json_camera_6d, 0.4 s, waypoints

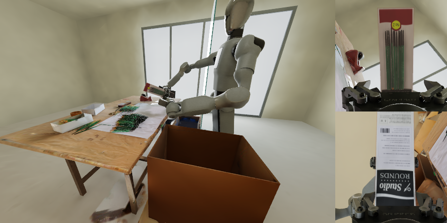R 0 -158 992, 10 40 -91, -43 85 32, 76. L -53 -151 906, -32 -48 82, 42 -85 -33, 101. Camera 362, 0 -94 -34
{"right": {"position": [0.000, -0.158, 0.992], "rotation": [-0.898, -0.359, -0.255, -0.429, 0.845, 0.318], "gripper": 0.076}, "left": {"position": [-0.053, -0.151, 0.906], "rotation": [-0.846, -0.241, -0.476, 0.424, -0.845, -0.325], "gripper": 0.101}}

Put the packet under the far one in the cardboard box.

{"right": {"position": [0.000, -0.158, 0.992], "rotation": [-0.898, -0.360, -0.255, -0.429, 0.845, 0.319], "gripper": 0.066}, "left": {"position": [-0.074, -0.178, 0.945], "rotation": [-0.845, -0.239, -0.478, 0.425, -0.843, -0.330], "gripper": 0.101}}
